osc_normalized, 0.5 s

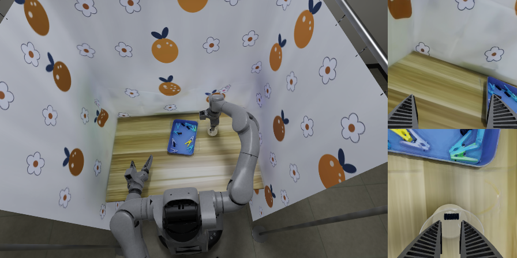R 586 -214 49, 0 0 -100, 100 -5 0, 31. L 345 253 153, 92 -3 -40, 11 -95 31, 119. Camera -146 -44 1385, 48 -3 -88, -8 -100 -1

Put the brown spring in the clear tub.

[-0.002, 0.024, 0.252, -0.001, -0.002, 0.004, 0.49, 0.000, 0.000, 0.000, 0.000, 0.000, 0.000, -0.98]
